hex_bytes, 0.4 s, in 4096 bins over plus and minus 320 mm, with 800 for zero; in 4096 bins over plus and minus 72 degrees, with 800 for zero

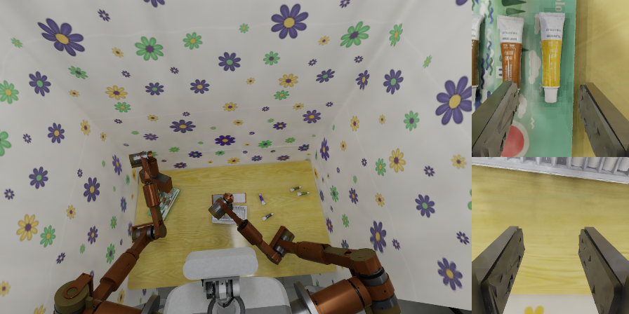R -41 1163 345, -1 96 27, -100 0 -6, 27. L -422 1192 387, -11 94 -31, -93 1 38, 30. Camera 1255, -1 89 45, 100 1 0

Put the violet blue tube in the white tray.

7DD6458917DA87E72CAE2800800800800800800A2C
